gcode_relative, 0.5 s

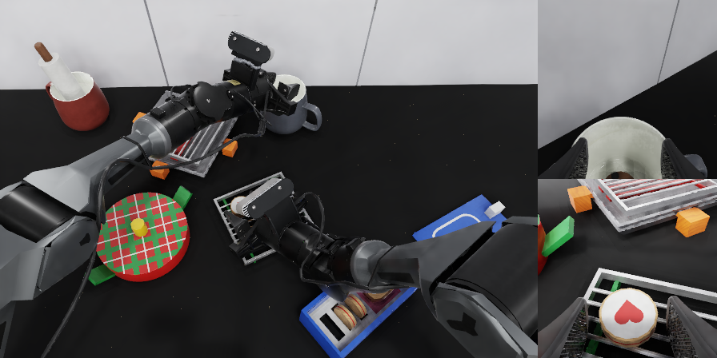R 362 8 28, 66 62 -42, 69 -73 -1, 49. L 572 -56 107, 69 -59 -42, -62 -78 6, 47. Camera 16 -37 628, 56 0 -83, 1 -100 0

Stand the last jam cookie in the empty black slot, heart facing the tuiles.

T1 G91 G1 X-0.1 Y0.5 Z0.2 A0.2 B0.0 C0.0 S50.3
T2 G91 G1 X0.0 Y0.0 Z0.0 A0.0 B0.0 C0.0 S47.4
